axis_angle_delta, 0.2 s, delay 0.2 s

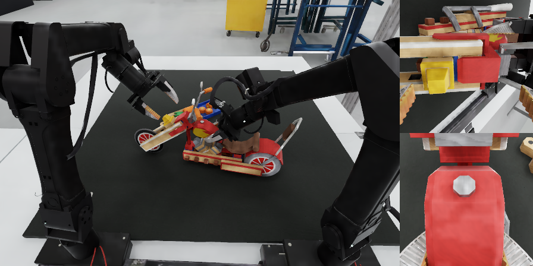R 305 -11 131, 14 73 -67, 98 -19 -1, 42. L 331 132 209, -12 -70 -71, -11 -70 71, 90. Camera -195 -3 566, 75 4 -66, 4 -100 -1

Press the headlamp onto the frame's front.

right position: -1.0 -0.4 -1.3; rotation: -0.43 0.88 0.18 2.8; gripper: 0.0
left position: -0.2 -0.8 -1.2; rotation: 0.65 -0.65 -0.38 1.5; gripper: 9.0
